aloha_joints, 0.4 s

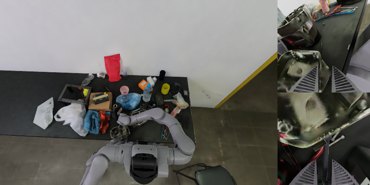R joints -12 15 -122 -77 -19 -31 61, 409 187 38, 35 2 -94, 22 97 10, 32. L joints 147 24 -12 -110 25 -29 -24, 213 172 39, 60 -57 -57, -80 -41 -43, 29. Camera -97 23 1524, 48 2 -88, 4 -100 0
[2.571, 0.426, -0.217, -1.917, 0.445, -0.508, -0.418, 0.24, -0.218, 0.265, -2.124, -1.336, -0.339, -0.536, 1.058, 0.27]

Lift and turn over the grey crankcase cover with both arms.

[2.571, 0.426, -0.217, -1.917, 0.445, -0.508, -0.418, 0.00, -0.225, 0.268, -2.120, -1.312, -0.335, -0.516, 1.059, 0.23]
